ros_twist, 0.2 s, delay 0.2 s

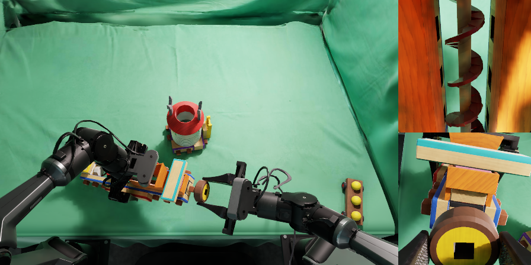R 137 -27 158, 26 89 -37, 96 -23 12, 51. L 184 139 100, -10 -32 -94, -96 28 1, 95. Camera 0 0 851, 38 -2 -92, -2 -100 1

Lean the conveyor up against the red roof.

right_twist: {linear: {x: 0.000, y: 0.000, z: -0.002}, angular: {x: -0.03, y: 0.03, z: -0.02}}
right_gripper: {position: 0.009}
left_twist: {linear: {x: 0.000, y: 0.000, z: 0.000}, angular: {x: 0.00, y: 0.00, z: 0.00}}
left_gripper: {position: 0.090}
